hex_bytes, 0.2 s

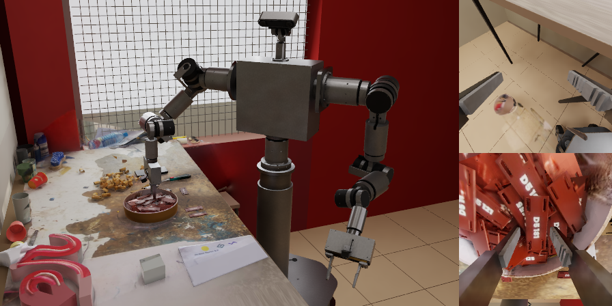R -329 811 1707, -2 100 0, -37 -1 93, 37. L 354 853 1161, -36 66 -66, -88 0 48, 78. Base. Camera 874, 0 34 94, 100 0 0

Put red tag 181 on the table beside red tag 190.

801801856800800800893800800800800800800014800800800
